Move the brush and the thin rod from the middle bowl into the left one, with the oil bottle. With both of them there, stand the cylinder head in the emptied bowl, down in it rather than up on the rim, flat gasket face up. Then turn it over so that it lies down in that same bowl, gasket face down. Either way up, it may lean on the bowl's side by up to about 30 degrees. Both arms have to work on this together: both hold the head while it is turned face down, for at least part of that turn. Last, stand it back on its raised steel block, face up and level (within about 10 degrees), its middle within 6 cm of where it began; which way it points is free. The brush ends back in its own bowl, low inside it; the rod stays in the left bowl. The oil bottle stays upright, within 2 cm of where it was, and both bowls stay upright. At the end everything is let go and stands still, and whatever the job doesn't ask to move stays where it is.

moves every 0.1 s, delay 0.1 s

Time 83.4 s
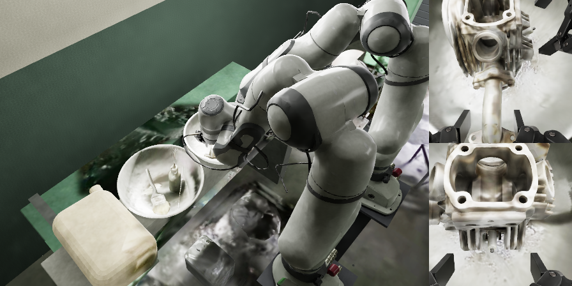C549 R523749482455589497524516596085e608605447 L500738454504593536597506476053e549600364

R487511502492496497500 L499520509498498494495
R488515501495497498500 L500522509499499496495
R491516500 L500519509
R494511497 L500511505
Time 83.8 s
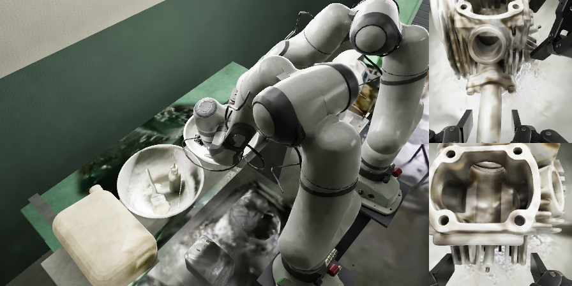C549 R519754483458590487521523595085e605607451 L500746457509593534598499478048e544603370

R495506498 L500506503
R498501500 L499501502
hold
R499501501501501500460 L500501501500500500460
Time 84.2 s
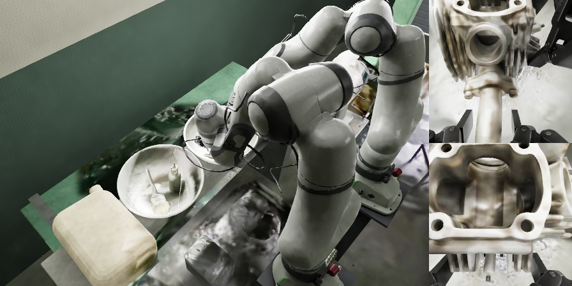C549 R518756482458590487521523595085e603609452 L500748458509593535598499478048e542604372

R500501501501501500460 L499501501500500500460
R499501500500500500460 L499501501500500500460
R500501500500500500460 L499501501500500500463
R500501500500500500460 L501501500500500500472
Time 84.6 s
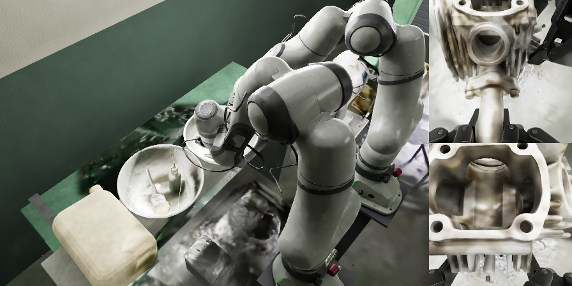C549 R518756482458590488521523595075e603609452 L500748458508593535598499478027e542604372

R500501500500500500460 L500500501500500500474
R500501500 L500500501500500500474
R500499499 L500498500499500500474
R500498499499500501490 L500496499
R499492498496500501490 L500488499497500500490
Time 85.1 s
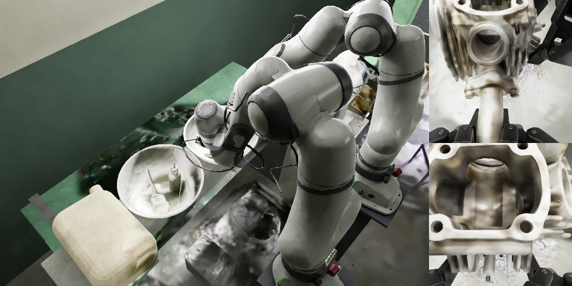C549 R518756482458590488521523595075e603609452 L500748458508594534598499478026e542604372

R499486497493500502490 L501480499495499499490
R502476497489500502490 L504470499490498495490
R505469498489500501490 L507465501487497491490
R506466499488502500490 L507465501485495485490
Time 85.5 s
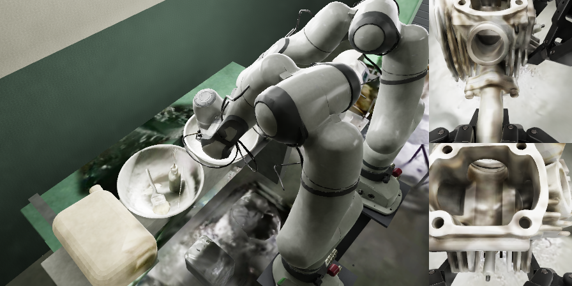C549 R519751481457588478521533592075e606607452 L502741457513596524598492480026e545603369

R505467499489503500490 L506467501485494482490
R504470499489506501490 L503472502486495480490
R502471500490508501490 L501473504487496480490
R501473501491508502490 L500475505487494480490
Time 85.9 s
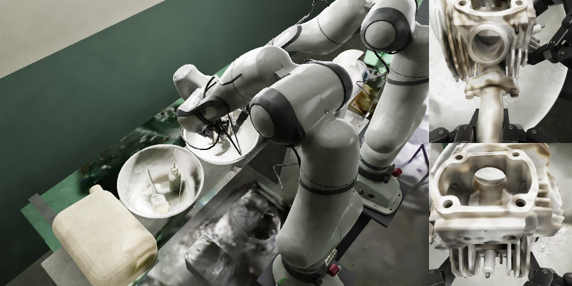C549 R521740480455583467526547584075e613603449 L505730457536593505593464492026e541605371

R499473501492507502490 L500475505487492480490
R499476504493506502490 L500477507488490480490
R498477505493504501490 L500478508489488481490
R496479505494503501490 L500480508489487482490
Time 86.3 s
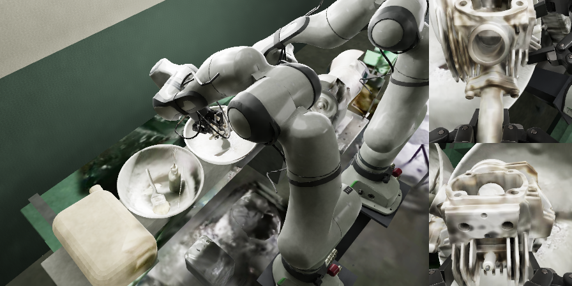C549 R521732482451579463533556576075e617601447 L506723458562578494578439512026e531613379

R496480505494503501490 L500481508489487483490
R496482505495503501490 L499482509489486483490
R495483505495502500490 L499483509489485483490
R493485505495501500490 L498483510489484484490
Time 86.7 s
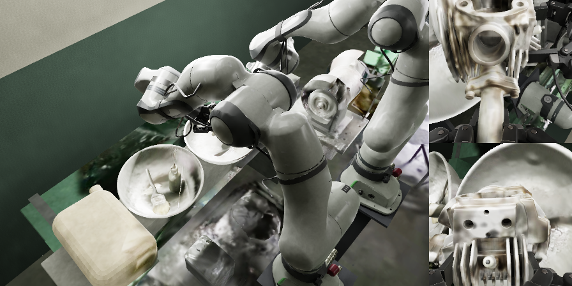C549 R519727486448576461536561571075e618601448 L508717460581558495556426537027e521622384

R492486505495501500490 L497484510488483485490
R493488505496502501490 L498487510490485487490
R494488504497501501490 L498488508492487488490
R495489501 L497491507494490492490
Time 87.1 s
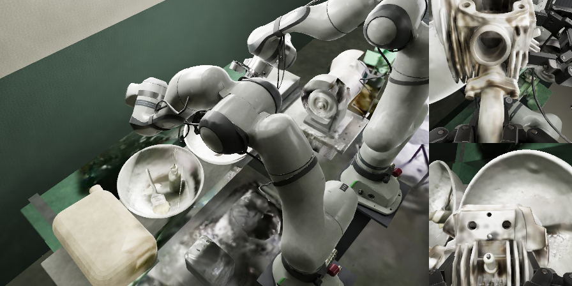C549 R516724489448574458537564568075e617602451 L509712462592540504530424558027e515628384

R496490500497501500490 L497493506496493495490
R499492498 L497495504498496499540
R499492498 L497496504500498500540
R499489498499500500490 L495493504500498500540
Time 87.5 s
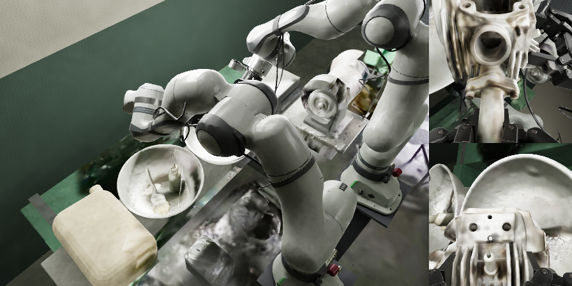C549 R515724490448574458538565566075e616603451 L509711463594534509521425563031e513629384

R498484498499498500490 L496490501499498499538
R501474503497497498490 L493480502499496499535
R504467508496497496490 L490472503499495499527
R512463518497496495490 L486462504500490502524
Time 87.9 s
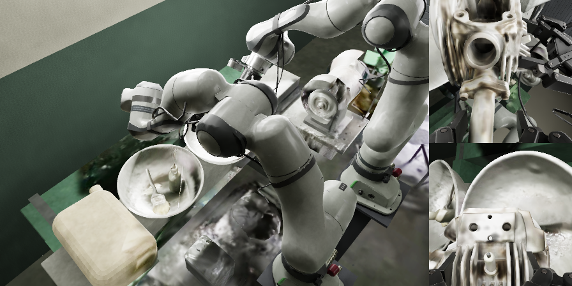C549 R516721490452575455538564566075e617603452 L507706465593533513518426564064e514627382

R516464521497496494490 L484460505501486504516
R527467529498497493490 L507468512503482505507
R533469536500498492490 L532477520504481505500
R540473542503499491490 L548491529504481505500
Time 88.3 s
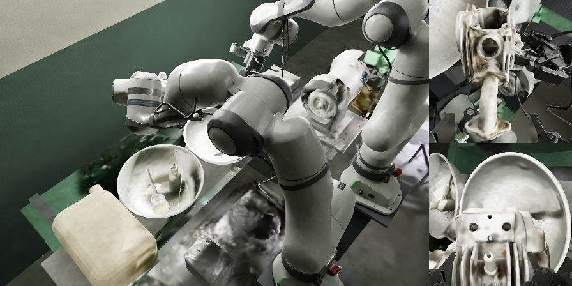C549 R525711501462579452541561568075e619603453 L505691470587537532509424565084e522616375

R541475540503499491490 L545493529504481505500
R540481539504500491490 L540498529505482503500
R542485541504501491490 L542504531505483503500
R544489543506502490490 L543511534506484502500
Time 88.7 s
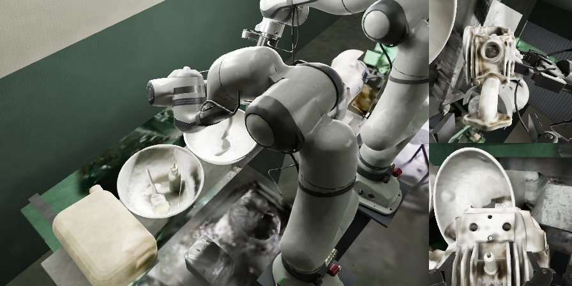C549 R543706519474586457548550572075e622603456 L523689483573539556497420560084e540603367

R544488542506502489490 L541513535506485500500
R543489540507502489490 L539516534506486499500
R542490540507502489490 L538517536506486499500
R541492541508503490490 L538517538506487498500
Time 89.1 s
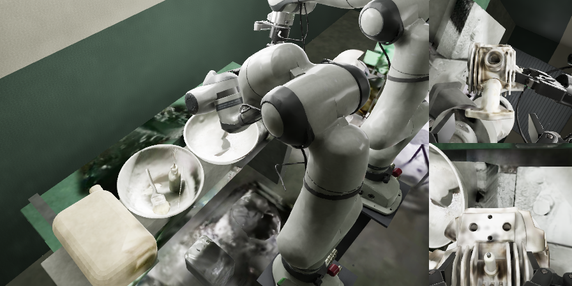C549 R561706537487594467557534575075e622604459 L541695498560534573485415551084e548602368

R541493540508503491490 L537520538505488498500
R535494533507503494490 L531520537504489499500
R531496528505503495490 L529518537503491501500
R522498520504502497490 L523515531502493501500
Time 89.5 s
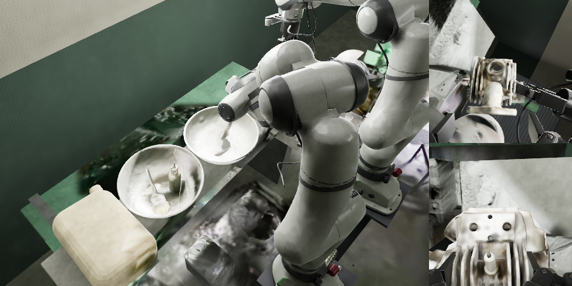C549 R578707553497597478563519576075e623606463 L556703513549527583476413543084e549605377

R517499517503501497490 L516515526502495500500
R509497509 L507511515501497500500
R505496504 L503508509
R501492501 L499501503
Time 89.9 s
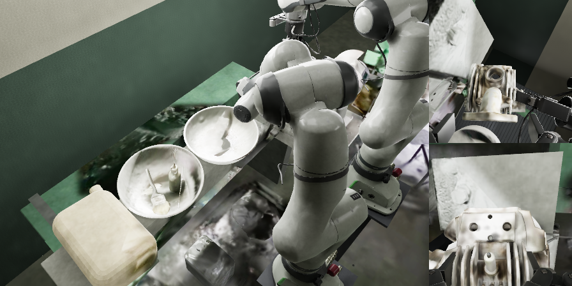C549 R584710559501598480564515575075e623607465 L563709523544526586474412540084e548610385

R500490500
R500490500
R500490500
R500490500
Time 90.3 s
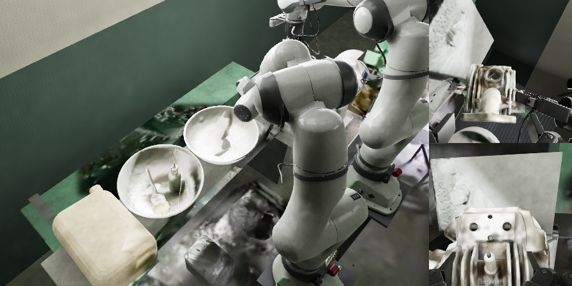C549 R584711559501598481564514576075e623607466 L563709523544526586474412540084e548610385

R501492499
R501496499
hold
hold
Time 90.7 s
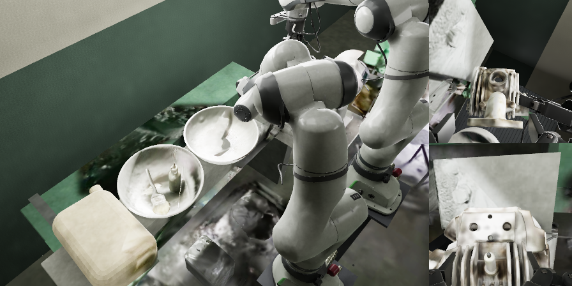C549 R584708559500598481564515575075e623607465 L563709523543526586474412540084e548610385

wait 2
L505499506501498504494
L509499511502497508494
L512501515501497505495
L508504515
L499505510
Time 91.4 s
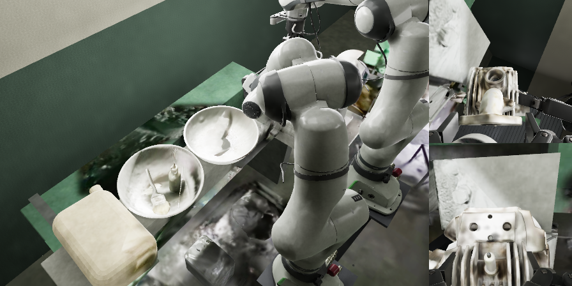C549 R584708559500598481564515575075e623607465 L567709527539528588479410538077e550610387

L498502504
L500499500500501501460
L501500500500501500460
L501501500499500500460
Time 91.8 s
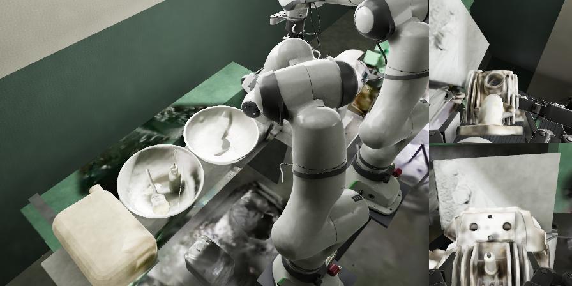C549 R584708559500598481564515575075e623607465 L566709528539527588479410537070e549612388

L500501500500500500460
L500501500500500500460
L500501500500500500460
R499500500502501501490 L500501501499500498490
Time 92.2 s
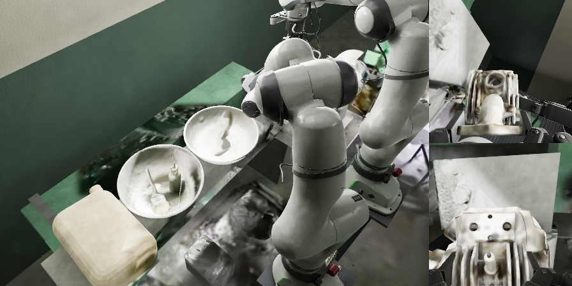C549 R584708559500598481564515575075e623606465 L566709528539527588479410538066e549612388

R498501501504501503490 L499502501499500497490
R495503503509502505490 L498505502497499493490
R492504505512502507490 L498507502495499488490
R491508506508501501490 L496510503493499484490
